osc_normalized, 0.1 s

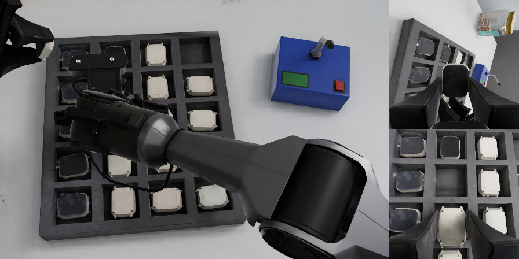R 319 93 72, 50 4 -87, 8 -100 0, 37. L 387 207 158, 41 -66 -63, 28 -56 78, 37. Camera -10 0 724, 41 -5 -91, -1 -100 5

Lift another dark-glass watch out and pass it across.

[-0.003, 0.004, -0.025, 0.000, 0.000, 0.000, 0.47, 0.000, 0.000, 0.000, 0.000, 0.000, 0.000, 0.47]
